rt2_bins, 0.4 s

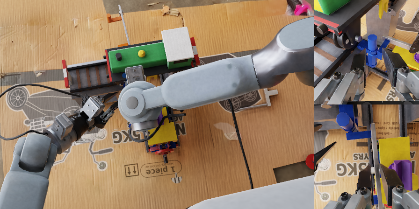R 394 49 165, 22 -1 -98, -5 -100 0, 13. L 438 105 184, 48 -75 -46, -85 -52 -3, 22. Camera 110 65 1206, 26 -6 -96, -22 -98 0

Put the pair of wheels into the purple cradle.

0 128 128 128 128 128 128 222 125 133 131 128 128 128 199
